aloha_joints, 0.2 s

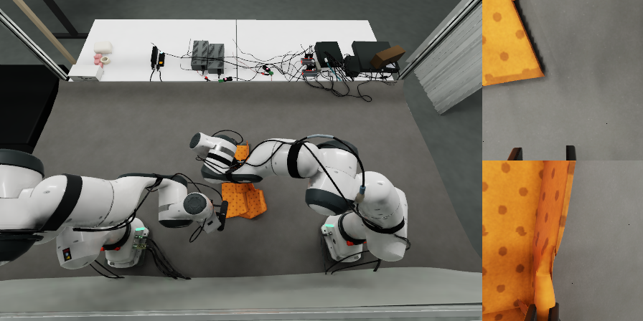R joints 67 43 -5 -84 -8 95 64, 288 -34 104, -5 -54 -84, 7 -84 53, 11. L joints -70 -1 -11 -156 1 156 17, 60 130 84, 0 0 -100, -99 17 0, 33. Camera -63 -5 1060, 39 -2 -92, -2 -100 2
[-1.221, -0.009, -0.197, -2.729, 0.026, 2.720, 0.299, 0.38, 1.178, 0.746, -0.091, -1.465, -0.137, 1.660, 1.109, 0.12]

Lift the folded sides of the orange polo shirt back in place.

[-1.221, -0.009, -0.197, -2.729, 0.026, 2.720, 0.299, 0.38, 1.213, 0.924, -0.118, -1.203, -0.186, 1.507, 1.147, 0.00]
